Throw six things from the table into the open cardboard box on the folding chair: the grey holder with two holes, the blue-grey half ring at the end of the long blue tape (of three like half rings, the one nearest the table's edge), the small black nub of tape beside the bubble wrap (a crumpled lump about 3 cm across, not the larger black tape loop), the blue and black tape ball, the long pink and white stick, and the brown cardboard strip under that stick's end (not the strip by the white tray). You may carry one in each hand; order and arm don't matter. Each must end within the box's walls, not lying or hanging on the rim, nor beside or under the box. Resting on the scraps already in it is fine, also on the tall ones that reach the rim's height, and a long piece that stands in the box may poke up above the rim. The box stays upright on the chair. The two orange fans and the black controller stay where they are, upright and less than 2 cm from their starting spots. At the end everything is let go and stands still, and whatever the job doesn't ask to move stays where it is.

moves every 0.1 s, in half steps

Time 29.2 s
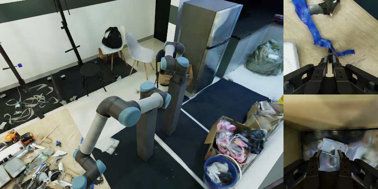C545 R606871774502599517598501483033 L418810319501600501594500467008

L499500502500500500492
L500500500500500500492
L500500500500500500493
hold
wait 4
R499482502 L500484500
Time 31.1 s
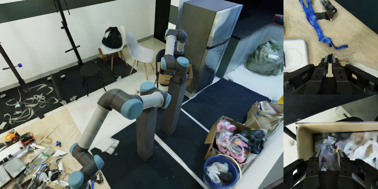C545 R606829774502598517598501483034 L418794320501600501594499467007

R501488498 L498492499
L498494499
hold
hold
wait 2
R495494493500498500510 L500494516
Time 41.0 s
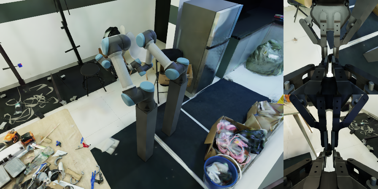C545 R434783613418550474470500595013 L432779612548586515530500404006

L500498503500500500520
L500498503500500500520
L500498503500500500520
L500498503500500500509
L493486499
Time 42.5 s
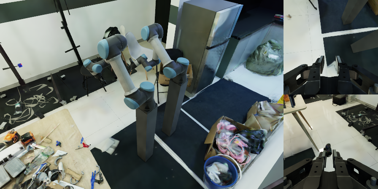C545 R456779627421556475478511597013 L408772567540591512549489414026

R613520605480522474490 L437502354489480506534
R610528608480526472490 L435502355489478506533
R611530611478526470490 L437502354489478506520
R612532609481528470490 L437504354491478508508
R612532609483530471490 L437504351491480508500
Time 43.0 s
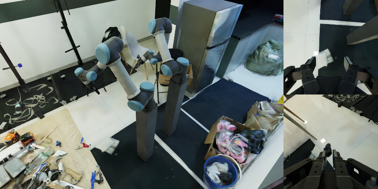C545 R481785651431569481503529596013 L393774533534594510564485424060

R611530611484532473490 L435502353491480508500
R611530611481532473490 L435502353492478506500
R609530609483532474490 L440506354492478506500
R609530609484534473490 L441508352489478506500
R611530611487536472490 L468510349489478506500
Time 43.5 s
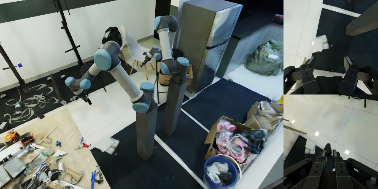C545 R506792676443581487534538586013 L379776499527596508577484438060

R611530611487536475490 L493512347491474508500
R612530612489536477490 L536516350492474509500
R612532609489536477490 L556516355491472511500
R612534609490538475490 L570514359491474511500
R612536606491538476490 L569512358491472511500
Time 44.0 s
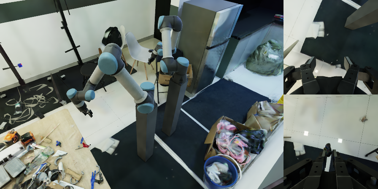C545 R529798699455589494561535571013 L387780469520598506588485455060

R612536606493540478490 L570512359492472509500
R612534606492540479490 L570512359492472509500
R612536606493540481490 L570514359494472510500
R613536605494540479490 L570514359494472510500
R613540602496540480490 L570514359494472510500
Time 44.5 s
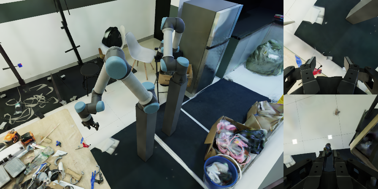C545 R556805726472596503587524543013 L405784433510599504597491478060

R614542603497540482490 L572514358494474510500
R613546602499540483490 L573516359494474510500
R611548601500540484490 L573518359496474510500
R611550598500540484490 L563526358498476509500
R614552598502538486490 L552534354499480507500
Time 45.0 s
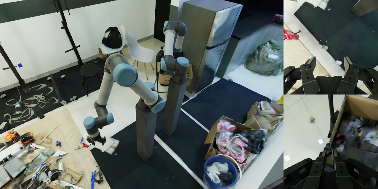C545 R582814750487599510598512513013 L420789400502600501600498499060

R614554598503538484490 L526550355497488503500
R612554596505538486490 L511560355
R600548586505534488490 L499566377
R588544572504530490490 L499566395
R564534548502522494490 L500554433
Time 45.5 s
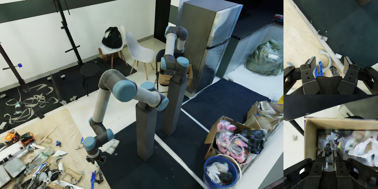C545 R604823771500599517599502487013 L422803372501600500600499502060

R546526532501516496490 L501540453
R522516511500506497490 L503518481
R510512504 L501508490
R504510495
R503510497
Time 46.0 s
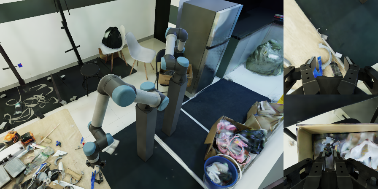C545 R608825774503598518598501483013 L422806368501600500600499502060

R503510497
R503506497
hold
hold
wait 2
R500518500 L502504501502492501462
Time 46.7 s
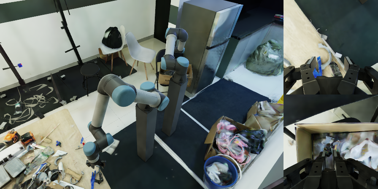C545 R608826774503599517598500483013 L422807368501600501600499503059

R501534498 L502510501502484501462
R501576498 L502522501500480500463
R501604498 L500528503500482500479
R500642500 L499528502500490500494
R500656500 L497522500
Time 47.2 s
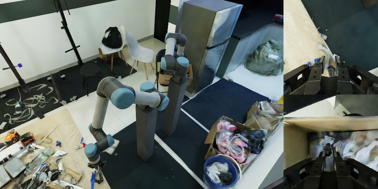C545 R608844773503599517598500483013 L423811368501600501599499514022

R500660500 L497518500
R500652500 L497516500
R500622500 L497510500
R502596501 L497504500
R500564500
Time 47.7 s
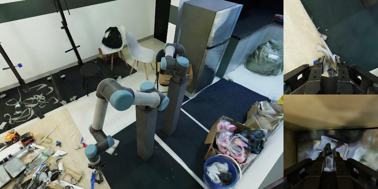C545 R608877773503599517598500483013 L422814368501600501599499514022

R500550500
R500526500500500500522 L500500500500500500478
R499510502500500500522 L500500500500500500478
R499500502500500500522 L500500500500500500479
R499498502502500501513 L500500500500500500493
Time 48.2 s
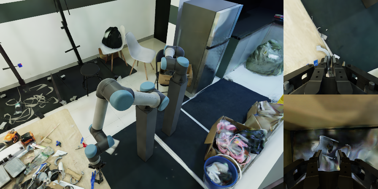C545 R608882773503599517598500483034 L422814368500600501599499514008

L500500500500500500492
L500500500500500500492
R500496503
R500498503
R500498503
R500498503
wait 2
R500484500 L500486500
R500470500 L500470500
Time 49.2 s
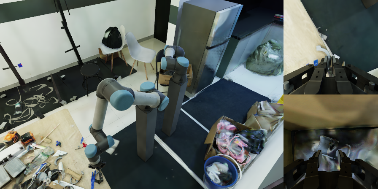C545 R608881773502598517598501483035 L422813368501600501599499514008

R502436501 L500438500
R500412503 L500416500
R502376504 L498420499
R502358504 L497438500
R500346503 L498468499
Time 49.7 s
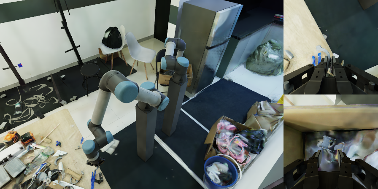C545 R608857773502598517598501483035 L422799368501600501599499514008

R500348503 L498482499
R502366501 L498494499
R502384501 L498494499
R500420500 L498494499
R500444500 L498494499
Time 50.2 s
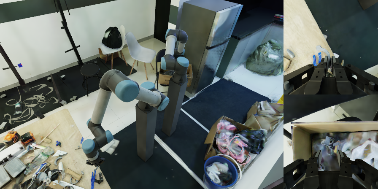C545 R609831773502598518598501483035 L422798368501600501599499514008

R498474499 L500496500
R498488499
hold
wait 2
R492494491499500502500 L498494514
R483488483497498503500 L499488528
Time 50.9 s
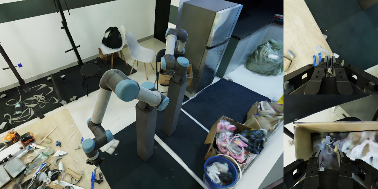C545 R608828772502599517598501483035 L422797369501600501599499514008

R464474465495496506500 L497476567500502500492
R449464452495494509500 L496470592
R429450432494492513500 L487462627500508497492
R420442422494490516500 L478460640500510497492
R411436414493490517500 L463464651501518496492
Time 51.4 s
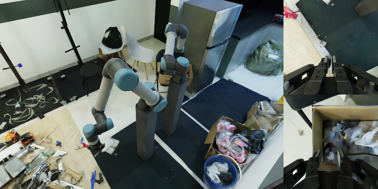C545 R594818759492599512599510488035 L420790395502600501600498509008

R409436412494490516500 L453470650502520494492
R406438410493490517500 L441476648504524493492
R406442410493490517500 L437478647505526491492
R405448408493490517500 L434480645505528491492
R403454407494488519500 L434482645506528490492
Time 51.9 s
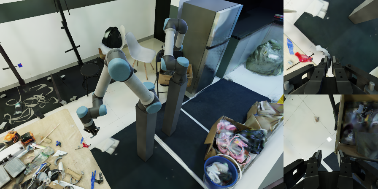C545 R573805737477597505597523494035 L406784428509600504599491489008

R402458406494488519500 L431482645506528490492
R402460406494488519500 L430482643506528490492
R402460406494490519500 L428480645507530492492
R403460404493490520500 L431482645507528492493
R403460404496490520500 L434484647508528491493
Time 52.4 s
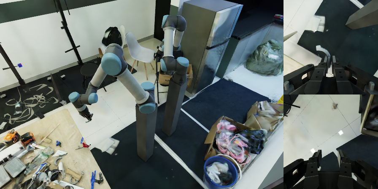C545 R550796715462592497592538501035 L390780461517598506593486466008

R402462403496490520500 L437486647509528489493
R400462404496490520500 L447488651511530491493
R402460406496490520500 L457490652511530491493
R402460406496490520500 L485496657511528491493
R403460404496490520500 L507498658509528489493
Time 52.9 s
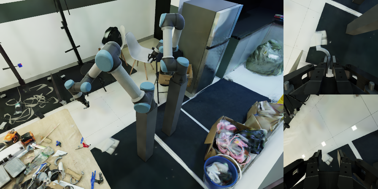C545 R530788695449586491586551506035 L380776493524597508583484447008

R402460406496490520500 L537504658509526492493
R403460404497492521500 L549506653509526492493
R402460406497492521500 L563508649509524492493
R403460404497492521500 L568506647509524492493
R402460406497492521500 L572506646511524494493
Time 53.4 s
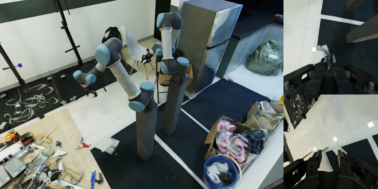C545 R505778671435575484574566510035 L393777531533594510568484429008

R403460404497492521500 L570506644511524494493
R403460404497492521500 L570504644511524494493
R403460404498492520500 L570506644511522494493
R402462403499492523500 L570506647512522492493
R403464401497492521500 L570508647512522492493
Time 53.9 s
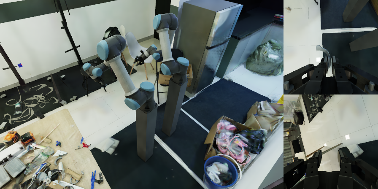C545 R483768649425562478561578514035 L409777565539591512553488416008

R402468403497494521500 L572508646512522492493
R400470404498494520500 L570510644512522495493
R394490412498494517500 L570510644512522495493
R390508419498496514500 L570510644512522495493
R400528441498498509500 L564510631511520494493
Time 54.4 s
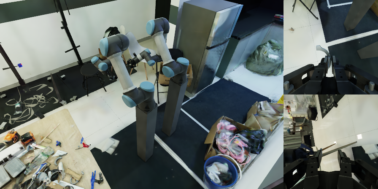C545 R459764629417550474548586515035 L425777598545588514537496407008

R415536457 L557510617511518494493
R442534478 L541508581507512495493
R458526484 L531508556505508497493
R481514494 L514508523
R491508498 L506508511
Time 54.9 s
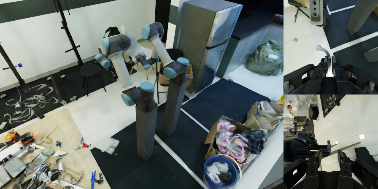C545 R448769624417549474547587515035 L432778613548586515530500405008

R500506500 L502508501
R500506500 L501508498
L501508498
L501508498
L500504500
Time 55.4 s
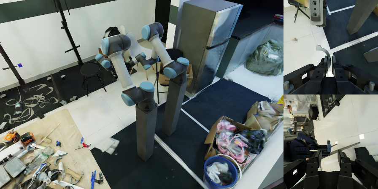C545 R448770624417550474547587515035 L432778613549586515530500405008

hold
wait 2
R491504498
R480510496
R464520490
R454528486
